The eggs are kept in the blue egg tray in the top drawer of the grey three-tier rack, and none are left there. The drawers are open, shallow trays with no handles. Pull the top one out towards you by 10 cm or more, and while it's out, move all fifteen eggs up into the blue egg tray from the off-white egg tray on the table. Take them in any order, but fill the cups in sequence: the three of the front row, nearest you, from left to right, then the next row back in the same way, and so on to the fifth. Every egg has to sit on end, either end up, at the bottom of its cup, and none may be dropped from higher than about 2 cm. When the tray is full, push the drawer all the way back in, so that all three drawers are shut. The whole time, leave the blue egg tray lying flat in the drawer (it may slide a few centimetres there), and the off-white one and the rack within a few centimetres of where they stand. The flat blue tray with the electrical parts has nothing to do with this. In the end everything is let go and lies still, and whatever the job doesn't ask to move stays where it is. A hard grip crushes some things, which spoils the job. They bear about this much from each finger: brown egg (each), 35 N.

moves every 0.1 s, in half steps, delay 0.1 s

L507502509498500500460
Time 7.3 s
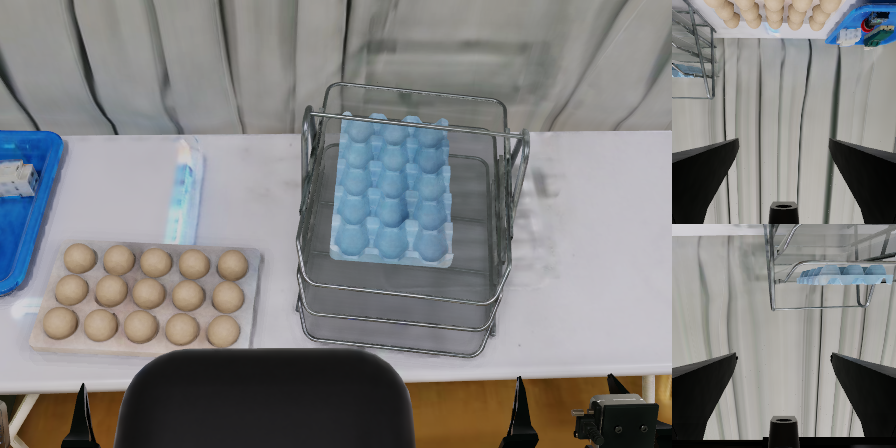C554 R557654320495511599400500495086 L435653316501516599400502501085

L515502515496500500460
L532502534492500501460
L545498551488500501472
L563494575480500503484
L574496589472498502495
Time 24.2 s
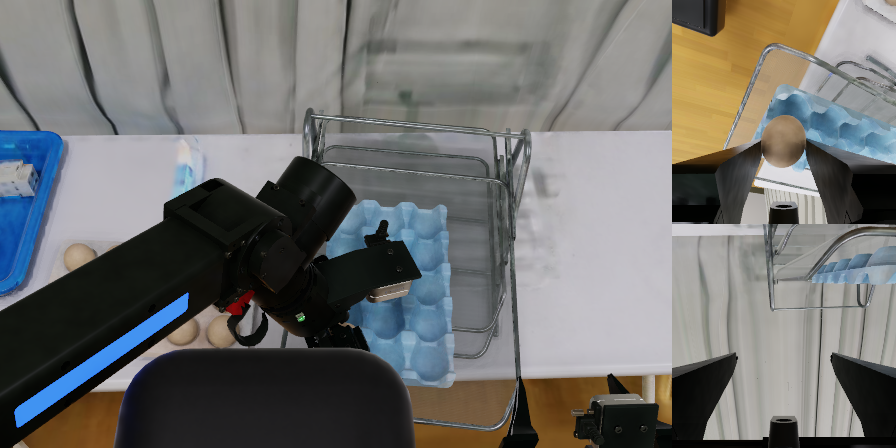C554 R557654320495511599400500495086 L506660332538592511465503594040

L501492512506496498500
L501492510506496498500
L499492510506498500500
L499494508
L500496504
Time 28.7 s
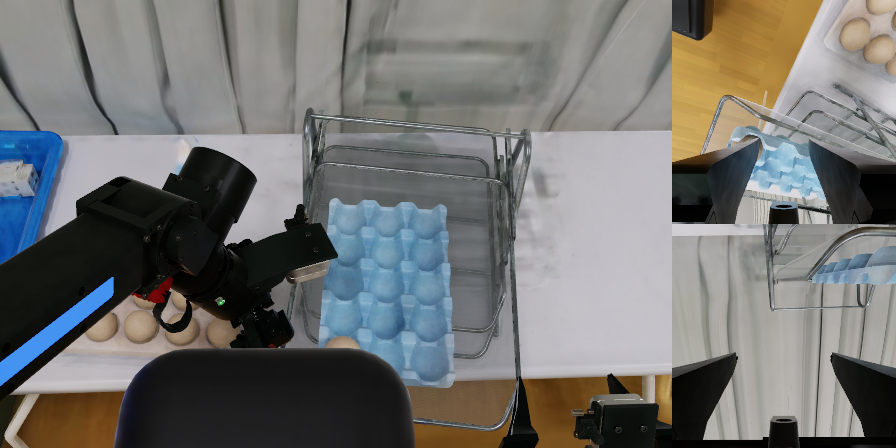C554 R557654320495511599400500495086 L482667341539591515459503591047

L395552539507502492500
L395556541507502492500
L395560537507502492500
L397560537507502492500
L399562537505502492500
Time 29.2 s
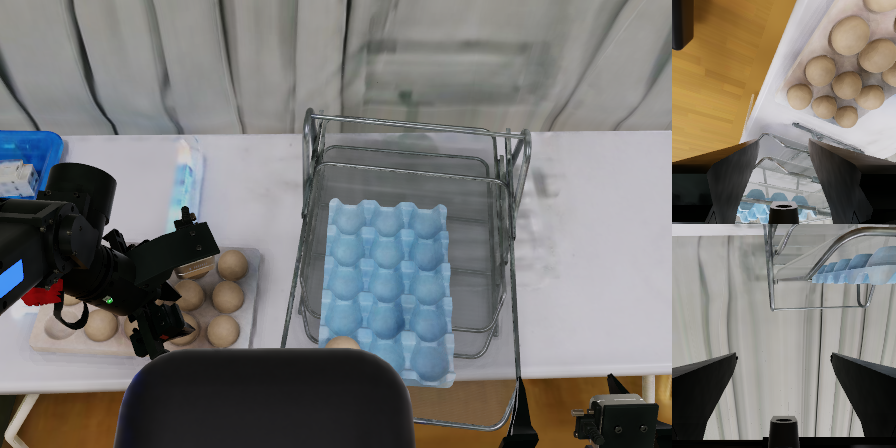C554 R557654320495511599400500495086 L455681350544588519456502590047

L399562535505502492500
L401558537506502494500
L418548532504504496500
L432540525504504496500
L459526515502504496500
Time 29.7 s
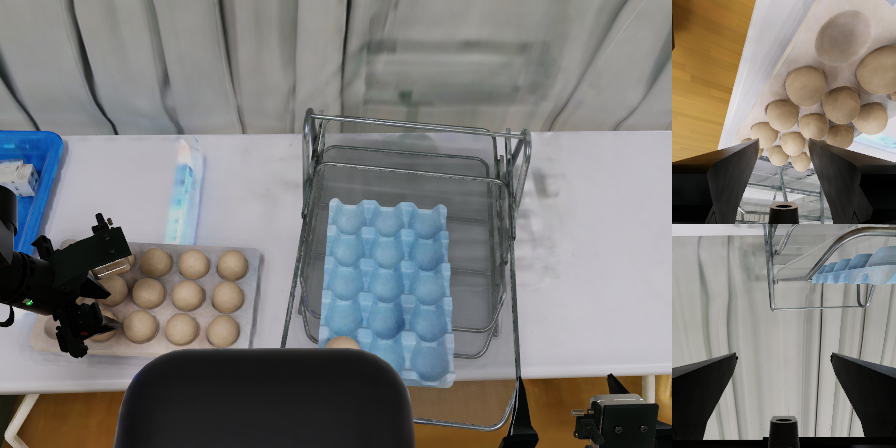C554 R557654320495511599400500495086 L432694360547586522455501589047

L476518506
L494508500
L502502496
L504502494
L504500496
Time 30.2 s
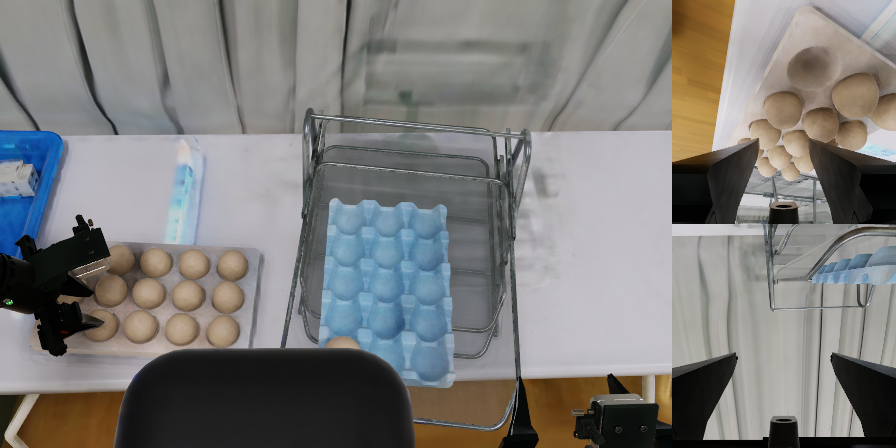C554 R557654320495511599400500495086 L428697361547585522456500590047

L504500496
L504502494
L504502496
L502502496
L502502496
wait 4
L500516500500500500508
L500530500500500500508
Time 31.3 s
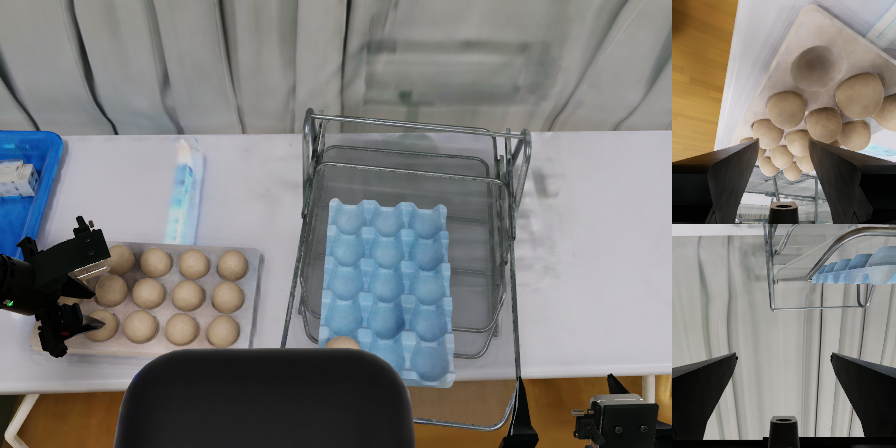C554 R557654320495511599400500495086 L429697360548585522456502590049

L500540500
L500540502
L498528506
L498518506
L500508506
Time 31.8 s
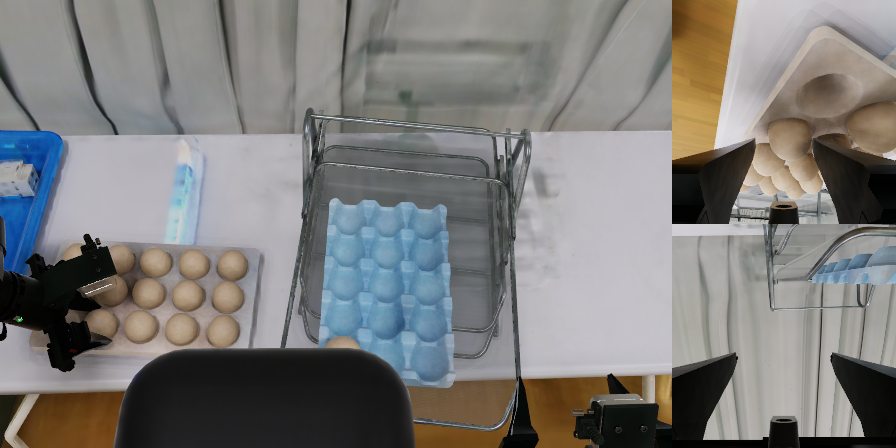C554 R557654320495511599400500495086 L429705360548585521456502590054

L500502504
hold
hold
L500500502502500500494
L500500502502500500494
L500500502502500500488
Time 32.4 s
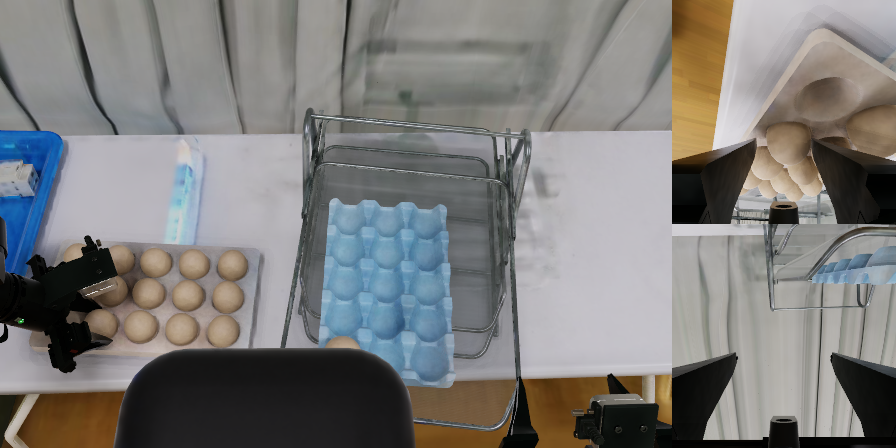C554 R557654320495511599400500495086 L429706360548585521456502590049

L500498502500500500488
L500498502500500500488
L500500496498500500488
L500500496498500500494
L500500496498500500494
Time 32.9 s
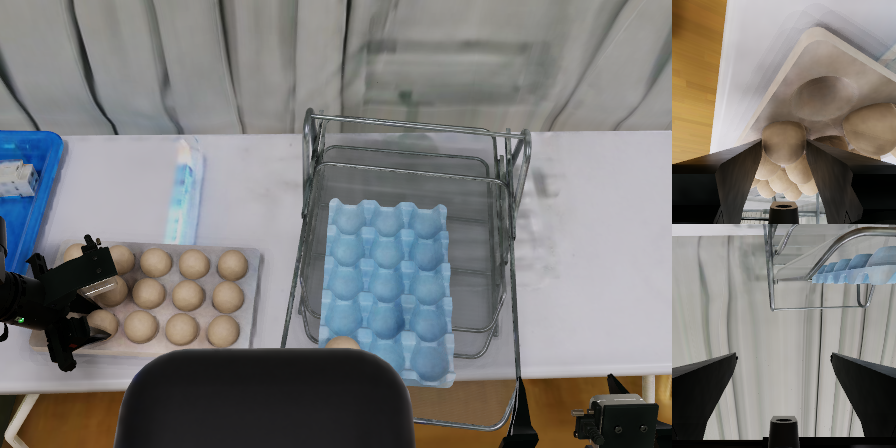C554 R557654320495511599400500495086 L429706361548585523457501590040

L500488498498500500494
L500476500498500500504
L504446502
L508422505
L542406497502504500500
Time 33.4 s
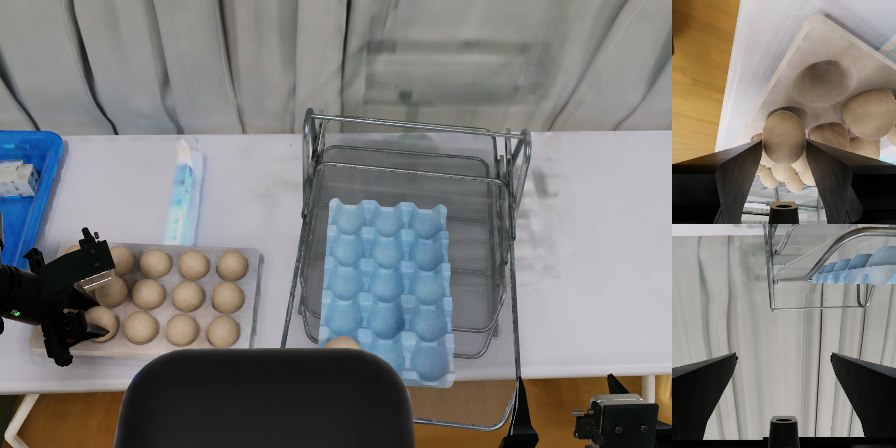C554 R557654320495511599400500495086 L430698360549585520457503590040

L575404489504508500500
L602414481502510500500
L610424478500510502500
L610430478500508502500
L610432480502508502500
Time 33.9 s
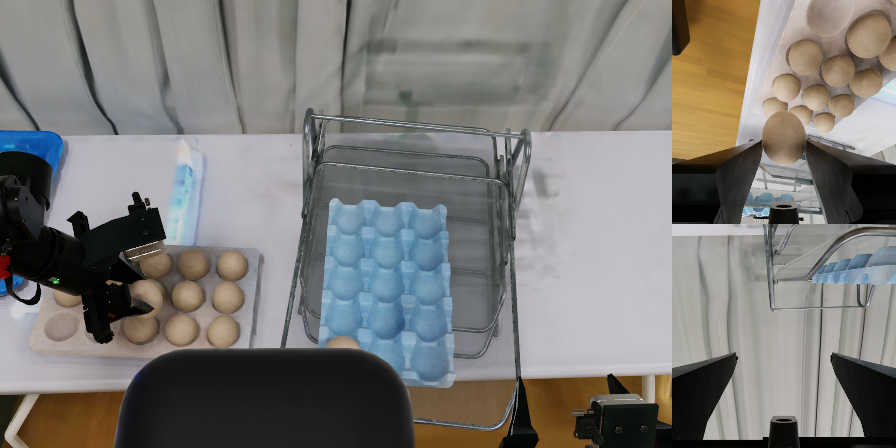C554 R557654320495511599400500495086 L454676355551584516467502594040

L610434482502510502500
L611432484502510502500
L613432484504510502500
L616434482504510502500
L618444478504510502500
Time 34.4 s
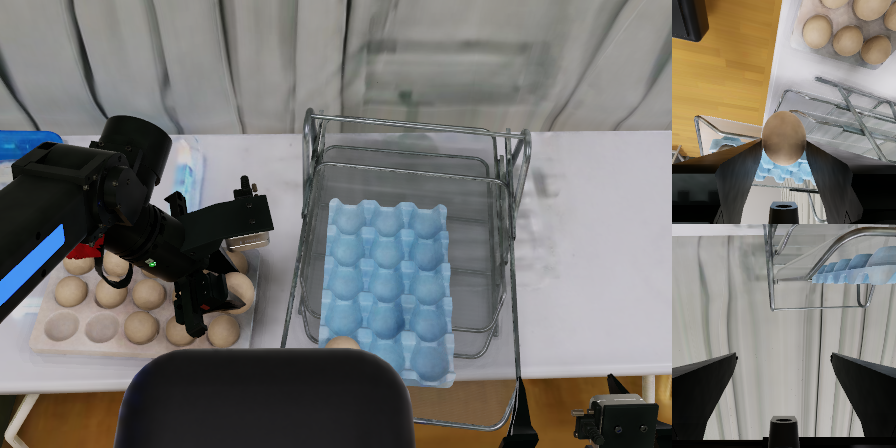C554 R557654320495511599400500495086 L483661348552585509479503598040

L620452476502508500500
L620474468502506500500
L619486462504506500500
L599502463506504500500
L580512467506500498500
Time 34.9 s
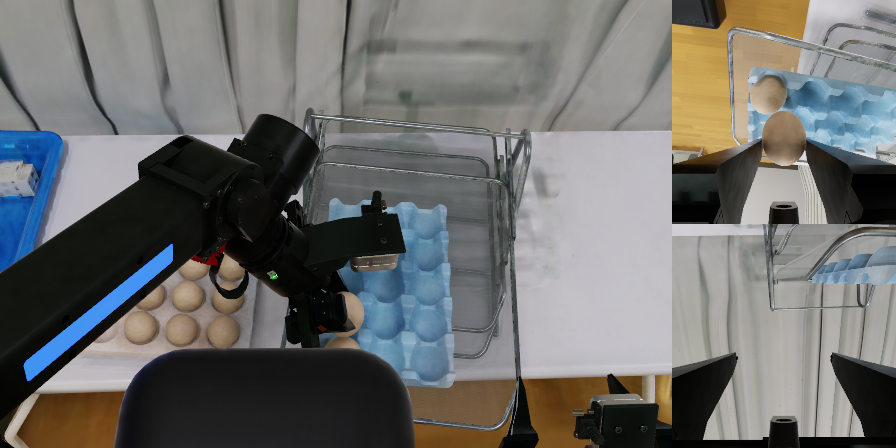C554 R557654320495511599400500495086 L511656335552586502490504599040

L549516483506498498500
L530512494506496498500
L513504509508496499500
L507498515508496499500
L505494516508496497500
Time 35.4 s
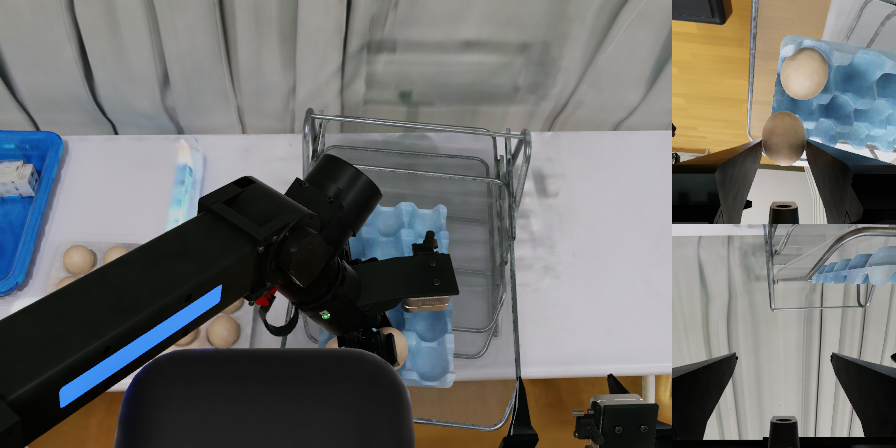C554 R557654320495511599400500495086 L517659330551586501490504599040

L505494516506496496500
L505492514506498496500
L505490514508498497500
L505492512506498496500
L503494508
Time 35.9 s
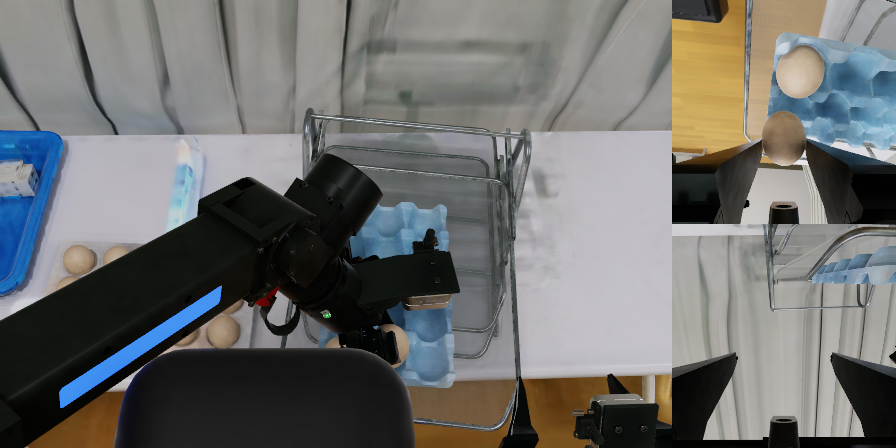C554 R557654320495511599400500495086 L518659332552585504489502599040

L500498504
hold
hold
L500516502
L500532502
L500544502
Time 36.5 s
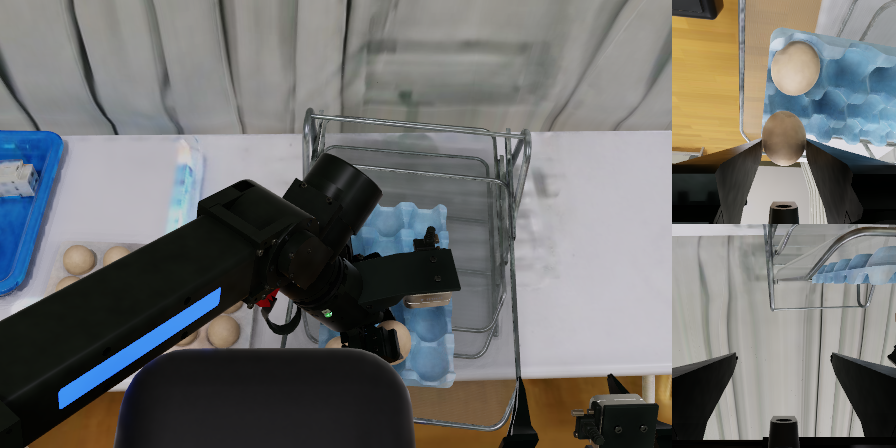C554 R557654320495511599400500495086 L518661332552585505489501599040

L500546504
L500536502
L500526502
L500514500
L500510500
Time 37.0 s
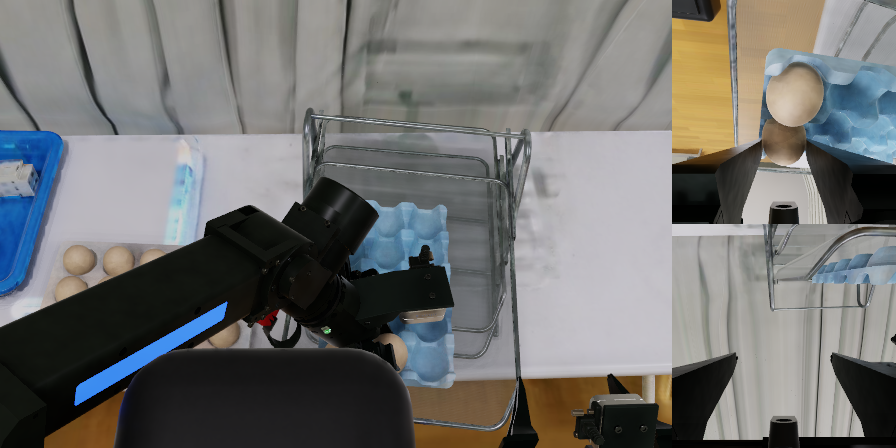C554 R557654320495511599400500495086 L518667333553585505488501599040

L500508498
L498508498
L498506498
L498506498
L500506498
L500504498
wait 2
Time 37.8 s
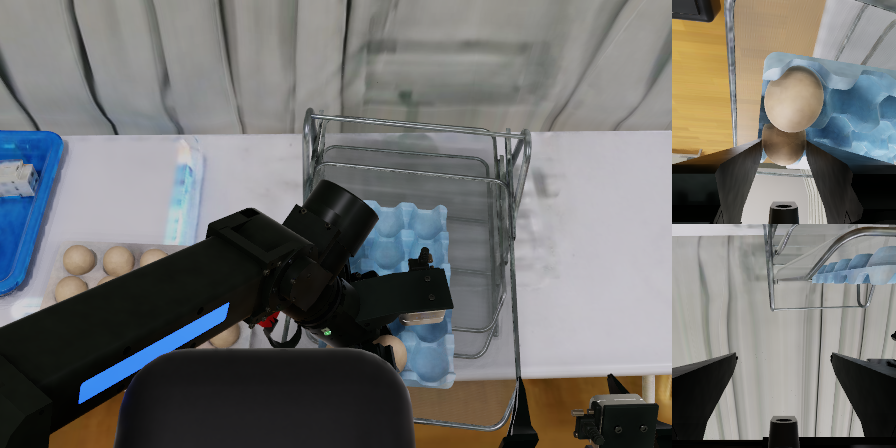C554 R557654320495511599400500495086 L518668333552585505488501599040

hold
L500500498500500500514
L500500498500500500507
hold
hold
hold
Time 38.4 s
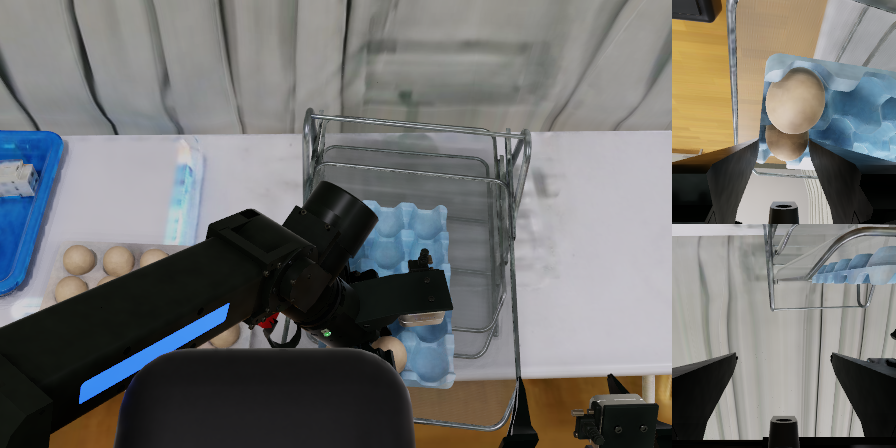C554 R557654320495511599400500495086 L518668332552585504489502599047

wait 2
L500488502
L502478504
L491452509
L479434513500496500500
L432456521500492498500
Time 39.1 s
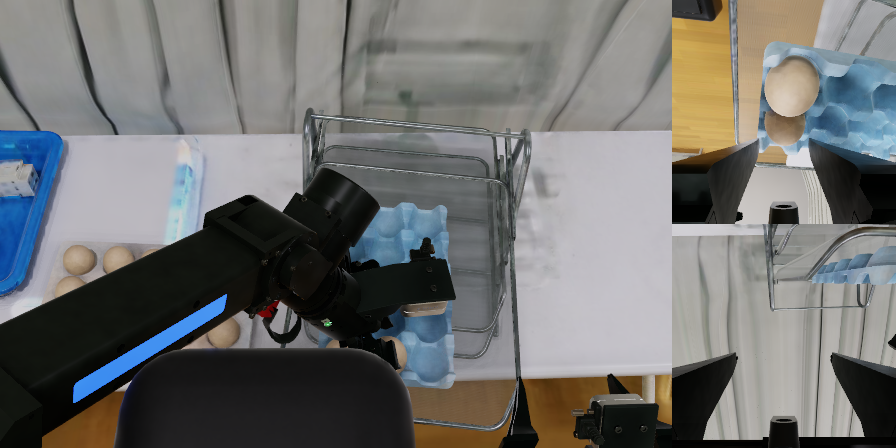C554 R557654320495511599400500495086 L517661334552585505487502599047

L392488531500488496500
L371520537500486496500
L375532537502486494500
L385540538507484490500
L387544542507484490500
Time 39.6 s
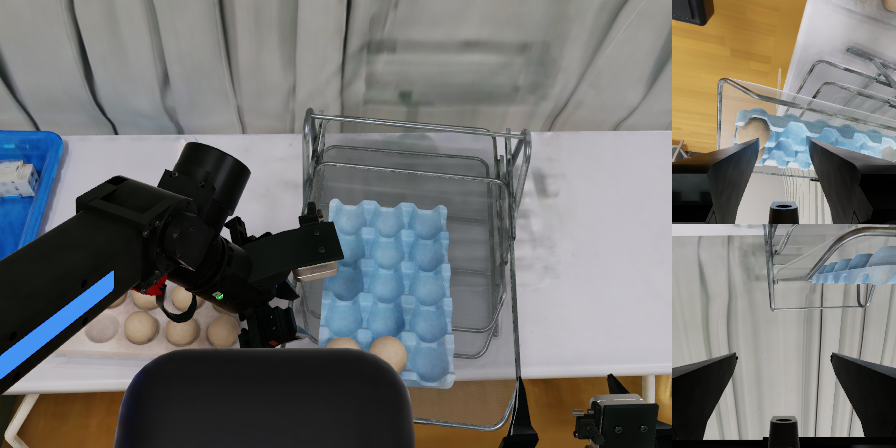C554 R557654320495511599400500495086 L488665342554583513473503596047

L393552545507484490500
L395558543507482490500
L399570539507482490500
L401572541507482490500
L403574541507486490500
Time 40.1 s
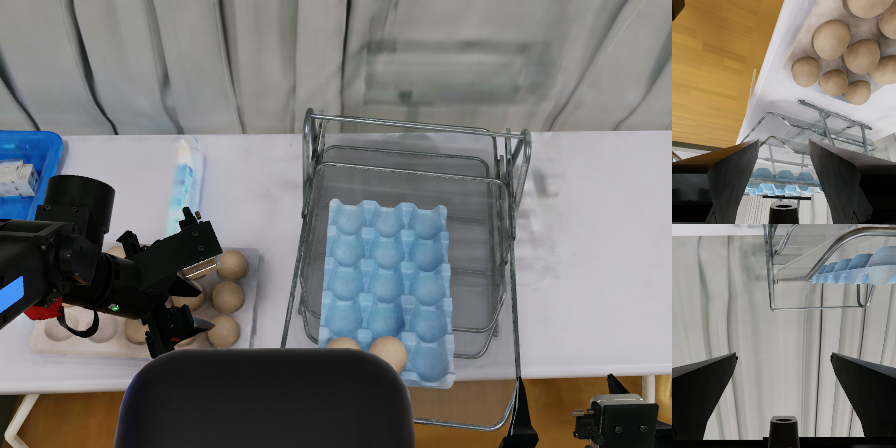C554 R557654320495511599400500495086 L461680352557578525457502590047

L405574540505486492500
L422564531504490494500
L436554528504494494500
L458532523506498496500
L471520514
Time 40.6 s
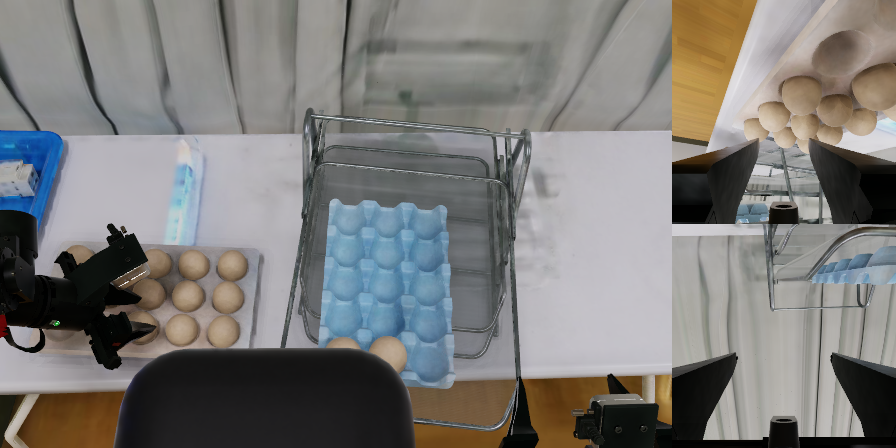C554 R557654320495511599400500495086 L443696358557575532448503585047

L489506507
L498502504
hold
hold
L502516500500500498508
L504532500500500498508
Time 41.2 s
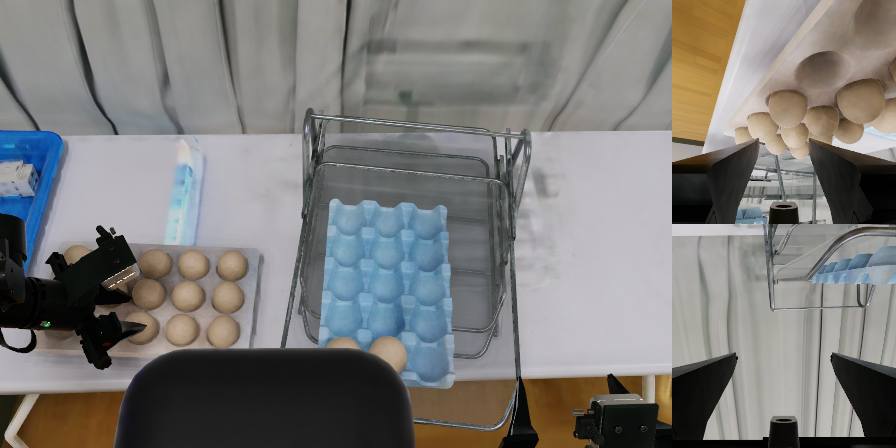C554 R557654320495511599400500495086 L442697360558575533449501586049

L502540500
L502542498
L502532498
L502522498
L502510498
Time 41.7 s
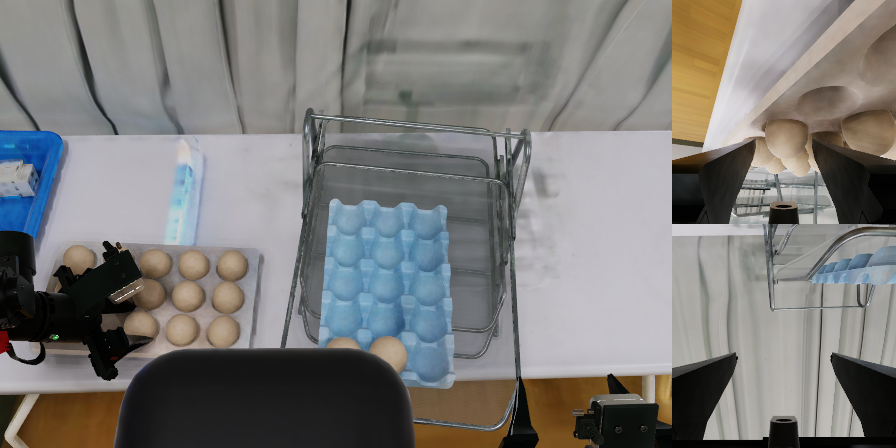C554 R557654320495511599400500495086 L441705360557575534449501586054

L502506496
L502504496
L502504496
L502504496
L502504496
L502502496
hold
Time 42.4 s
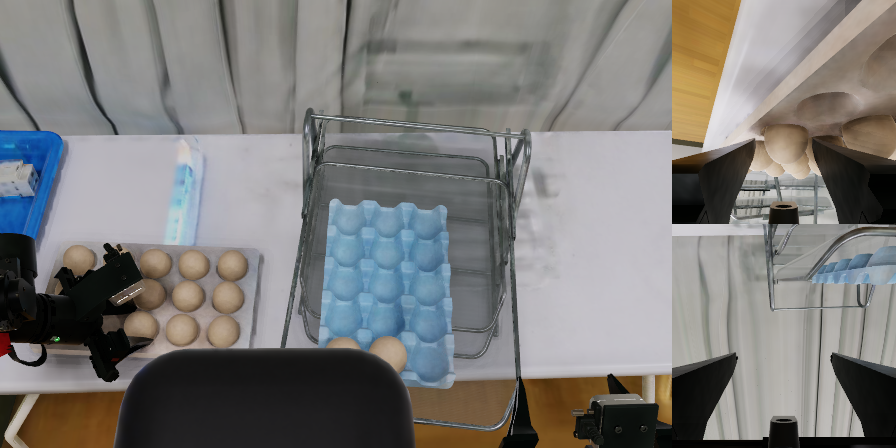C554 R557654320495511599400500495086 L442705360558575533449501586054

hold
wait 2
L500500500500500500494
L500500500500500500494
L500500500500500500488
L500500500500500500488
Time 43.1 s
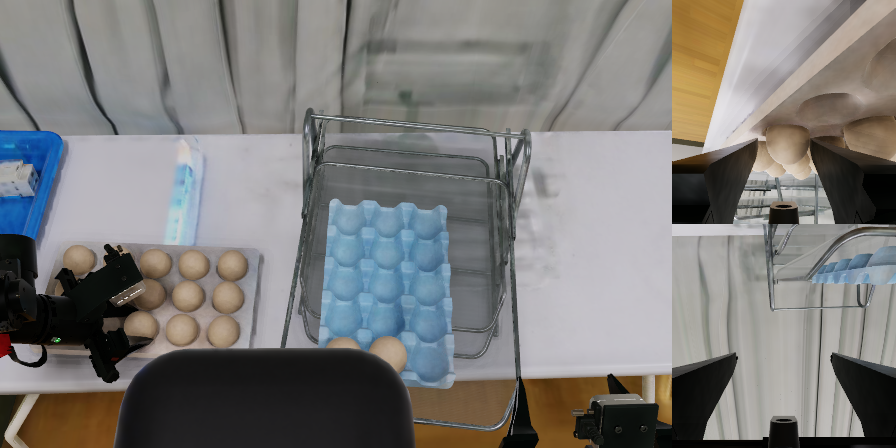C554 R557654320495511599400500495086 L442705359558574533449501586045

L500500500500500500488
L500500500500500500488
L500500500500500500494
L500500500500500500494
L500488502498500500494
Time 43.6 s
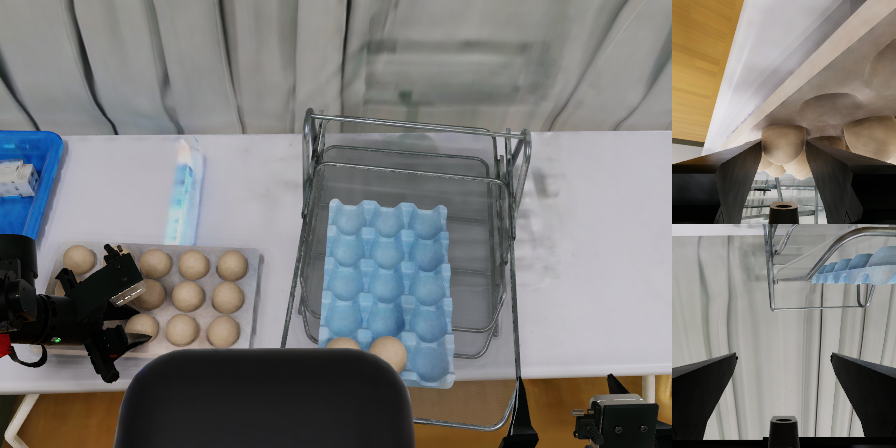C554 R557654320495511599400500495086 L442705359558574533449501586040

L500476504500500500504
L504444504
L506414506502502500500
L536394496502508500500
L565390482500512500500
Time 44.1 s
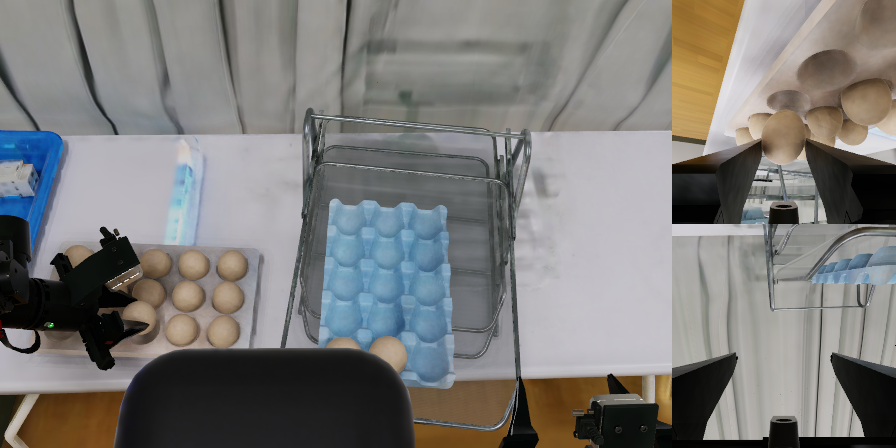C554 R557654320495511599400500495086 L444692360558574533450501587040

L592396472498516500500
L598406469498516502500
L600414469500516502500
L604416471500518502500
L608418473500518502500
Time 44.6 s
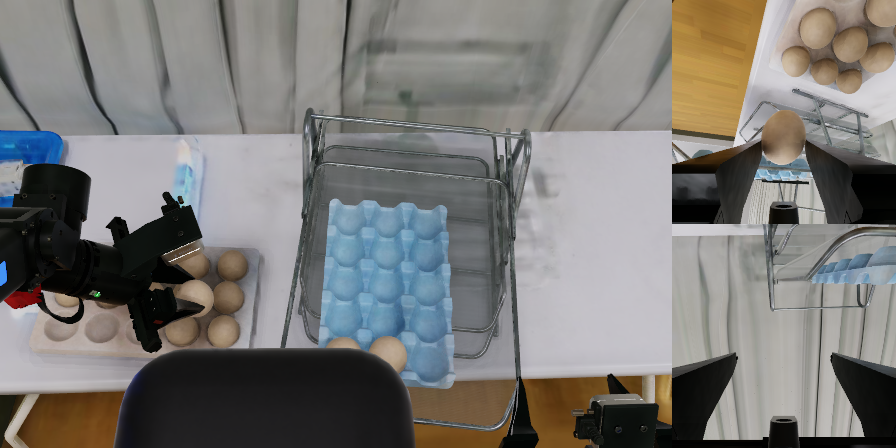C554 R557654320495511599400500495086 L470670352564574521466502594040

L610422472500520502500
L614432470500520502500
L616438470500518502500
L620450468502518502500
L622462468500516502500
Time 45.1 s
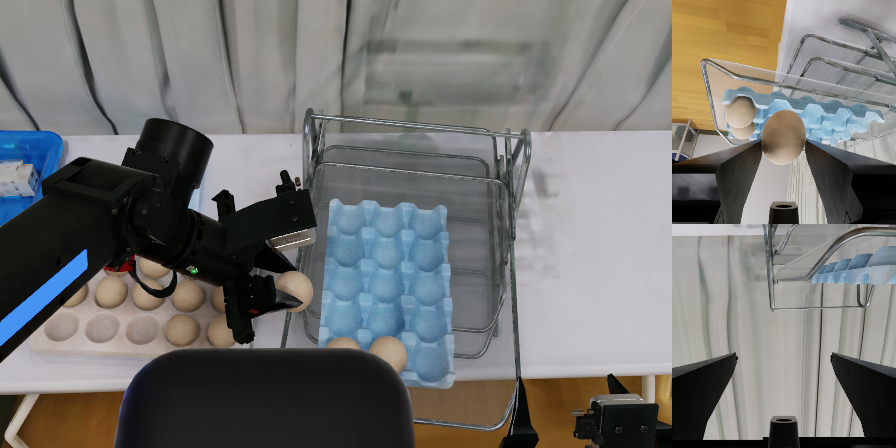C554 R557654320495511599400500495086 L499654344567574509485502599040

L623484464500514502500
L621498462502512502500
L601516467502508502500
L582524474504506500500
L549522487
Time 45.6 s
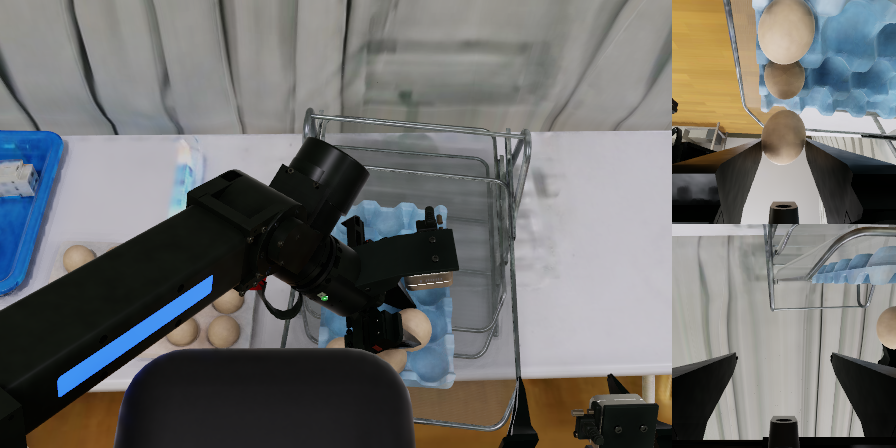C554 R557654320495511599400500495086 L526656332566575498498504600040

L530516496506498498500
L512506505506498498500
L505498510
L501496510
L501496510
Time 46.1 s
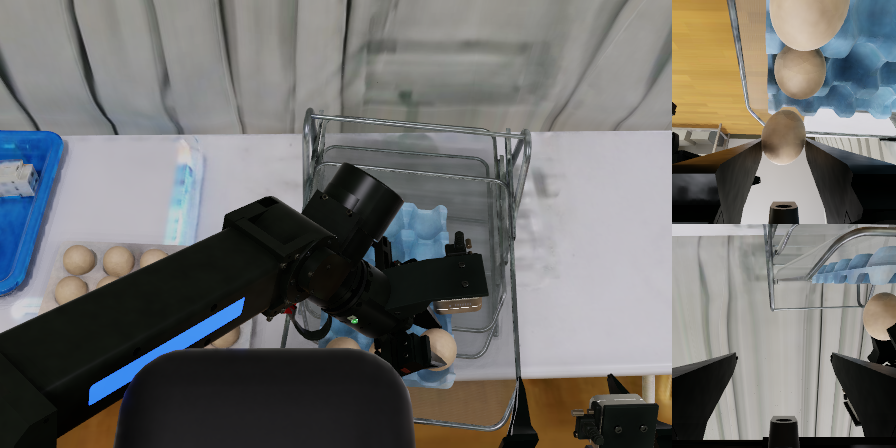C554 R557654320495511599400500495086 L529659330566575499499503600040

L501496510
L501496510
L501496508
L502496506
L502496504
L502498502
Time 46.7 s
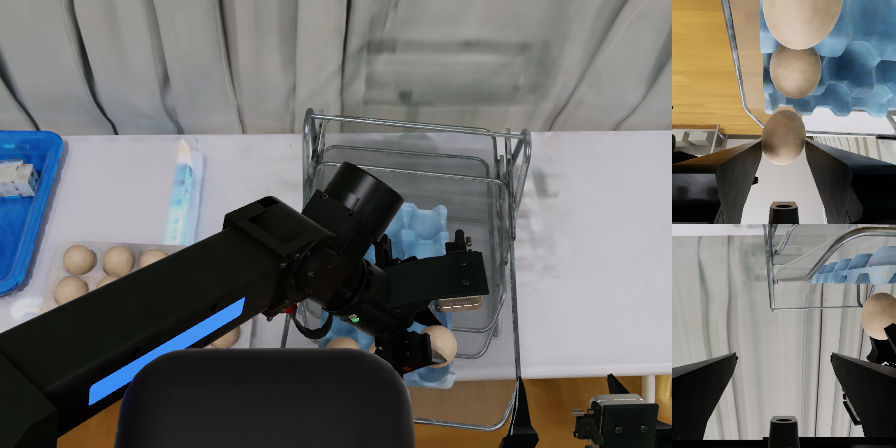C554 R557654320495511599400500495086 L530659331566575500498501600040

hold
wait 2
L500516502
L500532504
L500544500
L498548498
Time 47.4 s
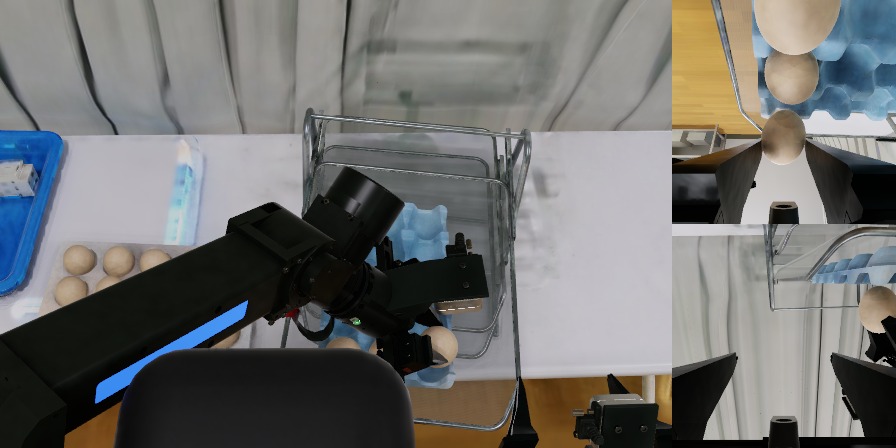C554 R557654320495511599400500495086 L530663332566575501498501600040

L498534500
L498522500
L500512500
L498508498
L498506498
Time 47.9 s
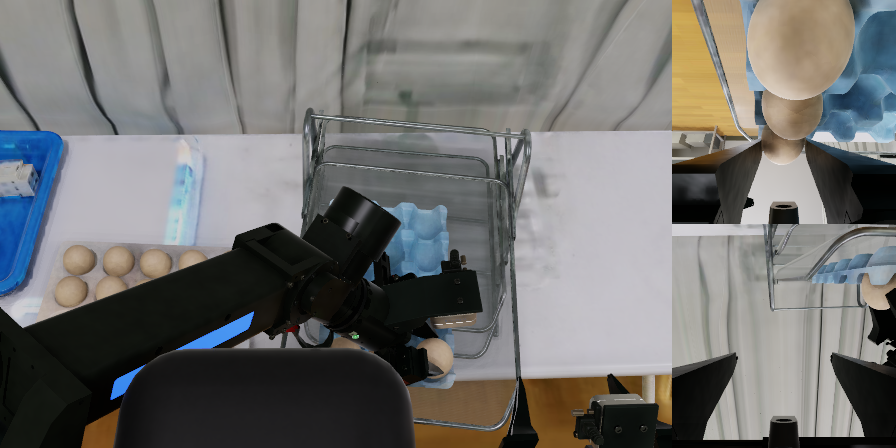C554 R557654320495511599400500495086 L530667332566575501497501600040

L498504498
L498504496
L498504496
L498504498
hold
hold
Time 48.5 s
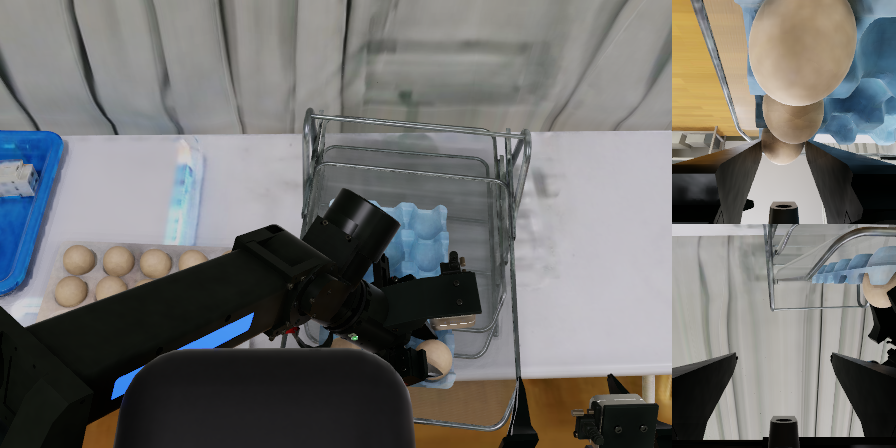C554 R557654320495511599400500495086 L530668332566575501497501600040

L500500498498500500514
L500500498498500500507
hold
hold
hold
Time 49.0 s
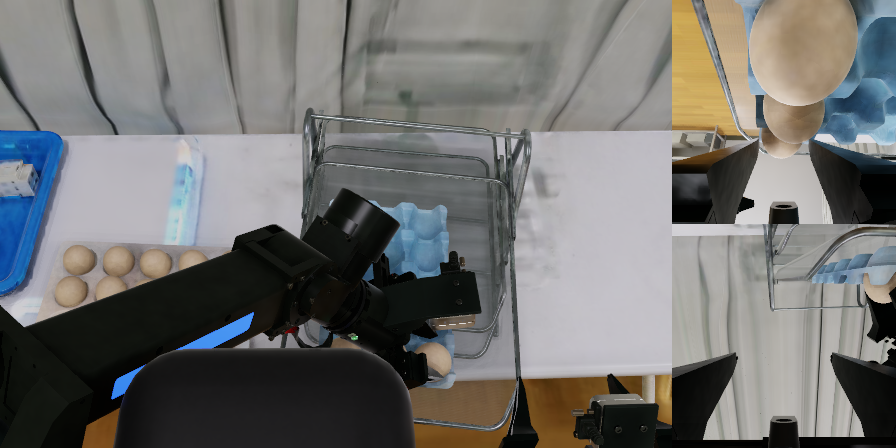C554 R557654320495511599400500495086 L530668332566575501498501600046

hold
hold
L502488502
L504476502
L491452507500496500500
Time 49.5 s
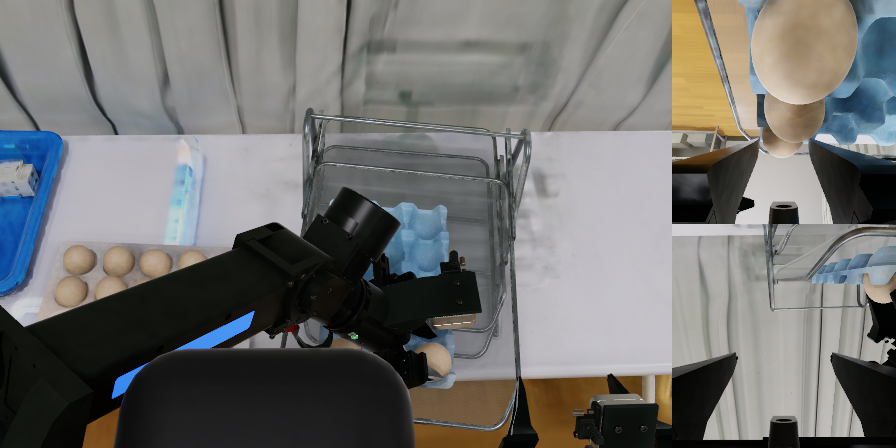C554 R557654320495511599400500495086 L530666332566575500498502600046

L479434509500494502500
L432446525500486506500
L391472537497480510500
L367504543495474514500
L367520539495474514500
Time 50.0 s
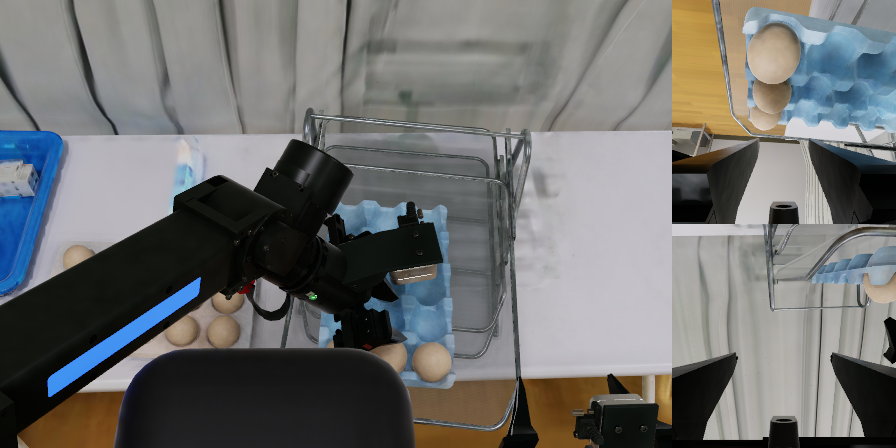C554 R557654320495511599400500495086 L512658339563578507484504599046

L371530539497472516500
L373536543497468518500
L379550542497468518500
L385562540497466518500
L393576541497468516500
